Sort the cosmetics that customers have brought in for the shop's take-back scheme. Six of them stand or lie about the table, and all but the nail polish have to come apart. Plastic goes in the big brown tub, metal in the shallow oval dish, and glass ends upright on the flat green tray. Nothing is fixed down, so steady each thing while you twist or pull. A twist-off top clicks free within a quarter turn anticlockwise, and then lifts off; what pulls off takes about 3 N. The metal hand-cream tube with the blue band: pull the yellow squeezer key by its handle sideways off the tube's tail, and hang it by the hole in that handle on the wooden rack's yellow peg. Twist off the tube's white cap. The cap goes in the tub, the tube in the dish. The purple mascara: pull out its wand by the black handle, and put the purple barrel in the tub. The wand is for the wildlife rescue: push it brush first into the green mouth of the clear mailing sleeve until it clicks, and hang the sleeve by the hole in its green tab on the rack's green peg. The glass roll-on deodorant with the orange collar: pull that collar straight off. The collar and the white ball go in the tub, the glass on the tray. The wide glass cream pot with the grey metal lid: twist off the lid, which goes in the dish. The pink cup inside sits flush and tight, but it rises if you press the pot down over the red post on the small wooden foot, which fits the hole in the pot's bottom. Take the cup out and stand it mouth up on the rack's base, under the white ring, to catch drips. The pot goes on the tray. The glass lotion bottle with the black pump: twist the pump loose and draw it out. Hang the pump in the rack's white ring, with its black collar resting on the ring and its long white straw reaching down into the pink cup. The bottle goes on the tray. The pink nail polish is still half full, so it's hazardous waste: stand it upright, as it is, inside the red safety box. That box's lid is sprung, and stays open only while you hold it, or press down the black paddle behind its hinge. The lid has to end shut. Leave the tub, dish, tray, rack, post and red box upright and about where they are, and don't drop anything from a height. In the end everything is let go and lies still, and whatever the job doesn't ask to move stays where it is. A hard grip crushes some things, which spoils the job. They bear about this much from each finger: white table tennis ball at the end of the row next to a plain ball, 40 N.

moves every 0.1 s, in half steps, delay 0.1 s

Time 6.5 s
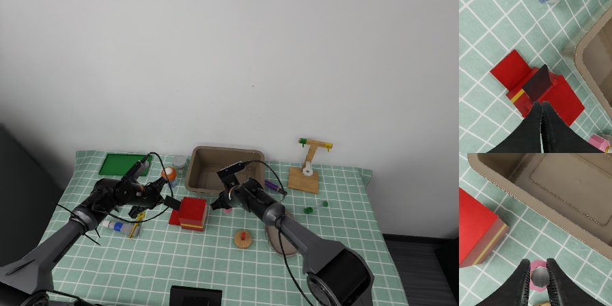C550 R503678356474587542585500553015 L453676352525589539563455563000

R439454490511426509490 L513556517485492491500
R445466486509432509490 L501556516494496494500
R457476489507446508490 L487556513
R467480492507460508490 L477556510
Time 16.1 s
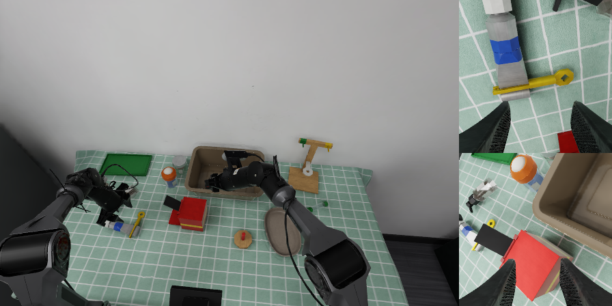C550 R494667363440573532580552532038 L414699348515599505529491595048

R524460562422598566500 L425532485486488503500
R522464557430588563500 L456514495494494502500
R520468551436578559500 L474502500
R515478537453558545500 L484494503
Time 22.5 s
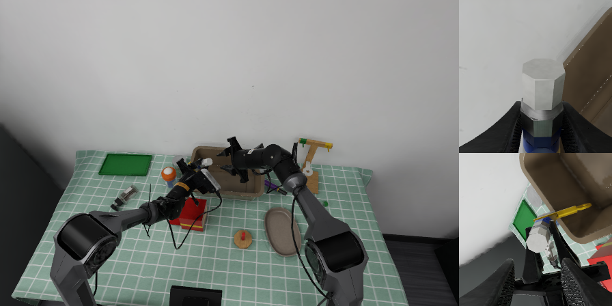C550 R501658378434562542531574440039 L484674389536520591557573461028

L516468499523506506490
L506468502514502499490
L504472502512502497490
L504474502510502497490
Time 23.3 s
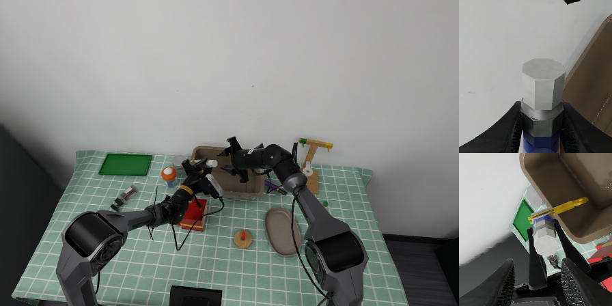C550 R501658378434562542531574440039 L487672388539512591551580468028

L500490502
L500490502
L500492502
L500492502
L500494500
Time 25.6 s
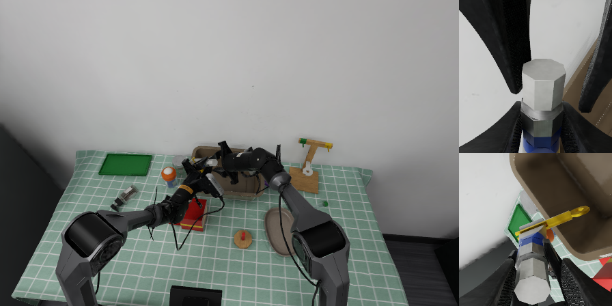C550 R494669383434563542531573439039 L488671388539511591551580469028

R496492502
R496492502
R498494502
hold
hold
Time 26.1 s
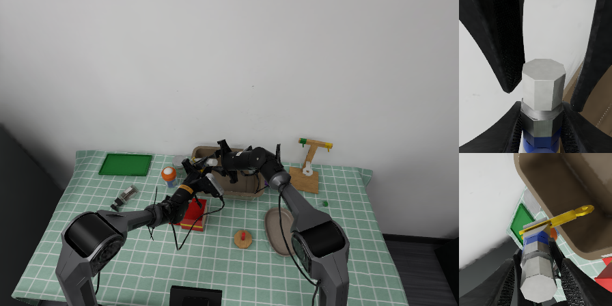C550 R493667383434562542531574440039 L488670388539510591551580469028

hold
R500502498500500500461
R500500500500500500461
R500502498500500498475
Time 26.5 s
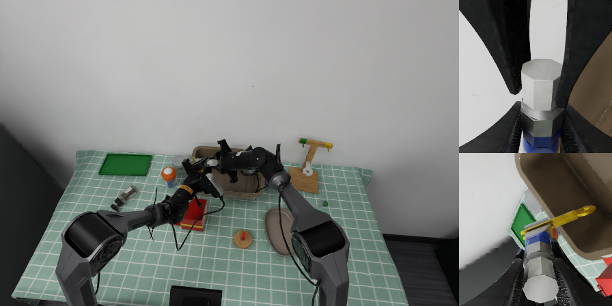C550 R493667384434562543530574440026 L488670388539511591551580469028

R500502498500500498475
R500502498500500500475
R500500498510490493490 L498500502
R502500498519482487490 L498502502
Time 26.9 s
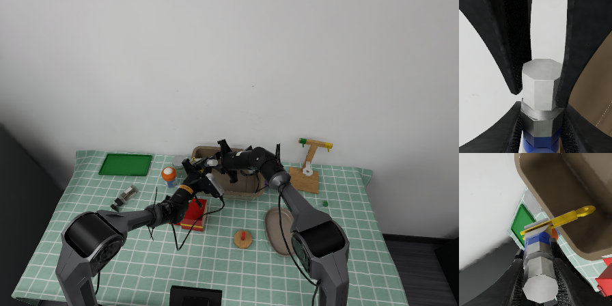C550 R493667384434562543531574440025 L488670388539511591551580469028

R502496500538466473490 L494508502496498500490
R502494500553454462490 L492512503
R504490500569440451490 L490516505494496500490
R504486502580430442490 L488522505492496501490
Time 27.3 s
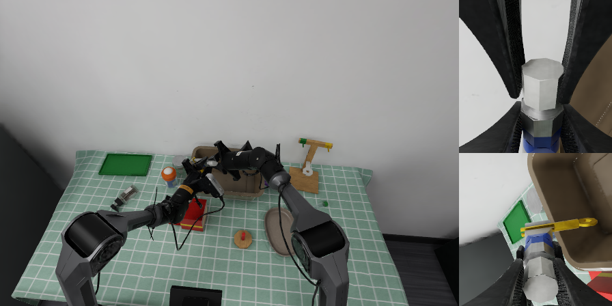C550 R493667384434562543550578463025 L488671388539511591551580469028

R506486502584428440490 L488520505492496501490
R508484499584428440490 L488520505492496501490
R510482497573438449490 L486520505494496500490
R514480495565446455490 L486520507494496500490
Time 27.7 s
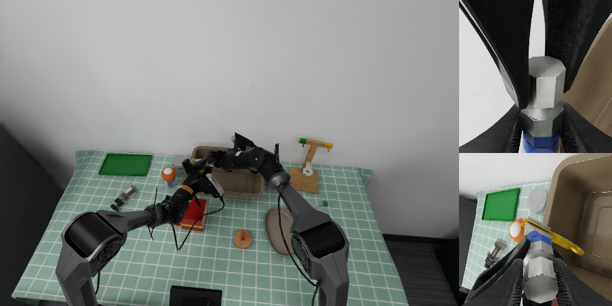C550 R493666384436563543574566514025 L488671388539512591551580468028

R514482495548460467490 L488520505494498500490
R514484495536470475490 L490520505
R512488497521484486490 L490520503
R512490499512494493490 L494520502
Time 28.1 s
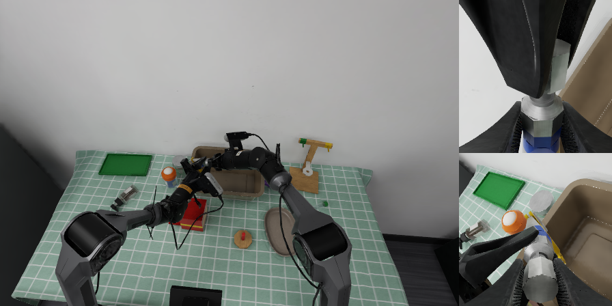C550 R493664383436563544575539552025 L486671389538512592552579468028

R510490501 L496520500
R510490503 L498520500
R510490503 L498520498
R510488503 L498518498
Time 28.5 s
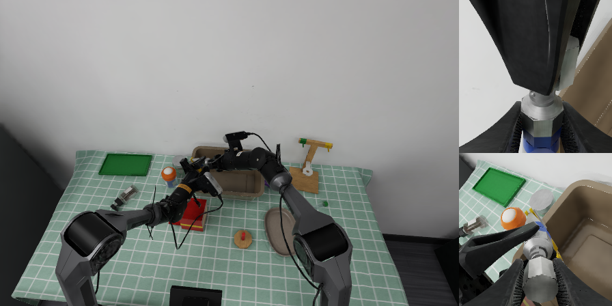C550 R493664383436563544575537555025 L486671389538512592552579468028

R508490503 L498514498
R506494504 L498510498
R504498502 L500506500
hold
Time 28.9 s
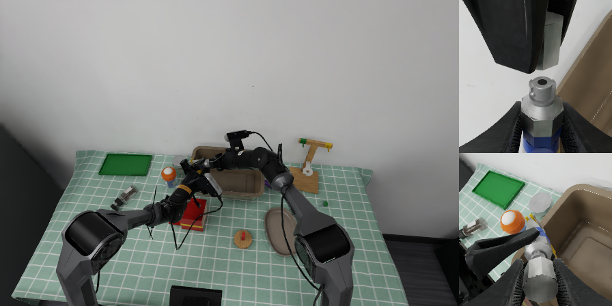C550 R494663383437563546575536555025 L485673389538514592552579467028

hold
hold
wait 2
R511510511500498498490 L491488509501498492490
R520520523500496496490 L479478518505496484490
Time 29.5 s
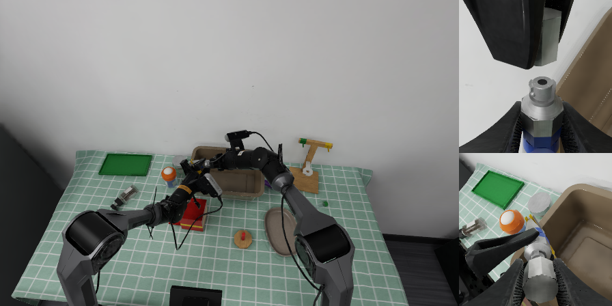C550 R494663383437563546575536555025 L485674389538514591552579466028

R539546545503492492490 L473468520501490460490
R552568560503488488490 L473460520500488442490
R561604568509482479490 L483460513486478419490
R563626568514478471490 L488466507473472404490
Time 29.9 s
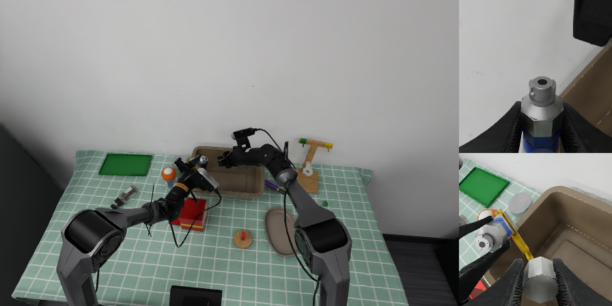C550 R502669391439564547576529559025 L481671392535509593569565468028

R551640563520474467490 L490470505460466393490
R540644559524474464490 L498470498452466387490
R515630549520482475490 L500470494450466385490
R499614538513490485490 L499472490450468383490
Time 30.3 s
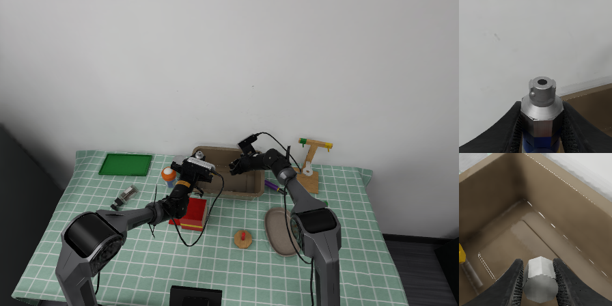C550 R511692401445570545570509571025 L479669393522514596596511476028

R486590527506496496490 L503478486452468381490
R479572520 L507484483452470381490
R479552514 L513488481458474391490
R479538510 L515488481463476402490
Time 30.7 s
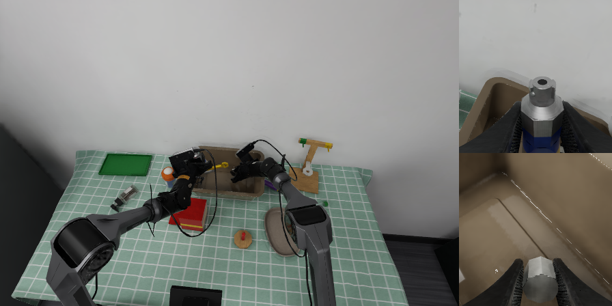C550 R512707405448571547569503573025 L478668391516529594585448501028

R480522503 L515488485473482426490
R482510501 L515486489480486443490
R484504499 L513484491490492467490
R486504499 L512482493497498482490
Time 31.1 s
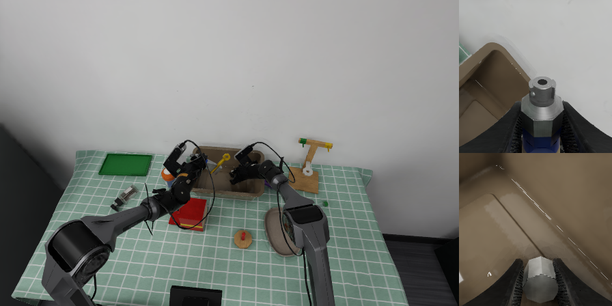C550 R511711406448571547569502573025 L479669389518537591558421521028

R486504499 L510480495501500490490
R486504499 L512480495502502494490
R488504499 L512480495502504496490
R492504499 L512480495
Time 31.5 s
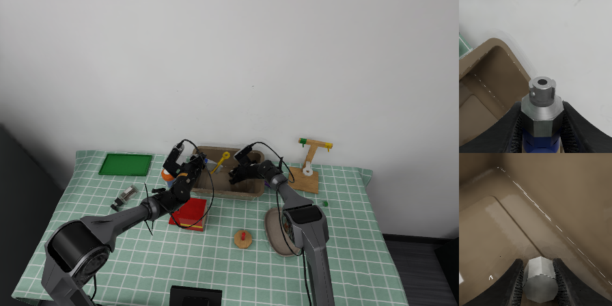C550 R510711406447571547569503573025 L479669389518538591553419524028

R496502498 L510482497
L506488498
L504496500
hold
